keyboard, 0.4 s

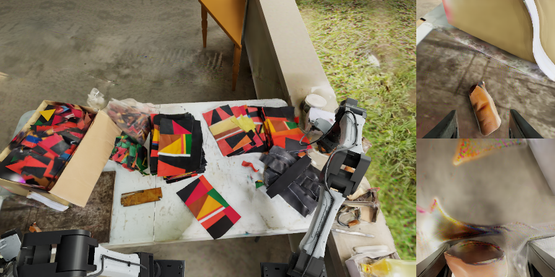R 488 937 595, 3 99 11, 77 -9 63, 59. L -576 889 216, -36 43 83, 92 -1 40, 40. Camera 970, 0 83 56, 100 0 0

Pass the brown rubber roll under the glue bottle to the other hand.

R> r1 x10 L> f2
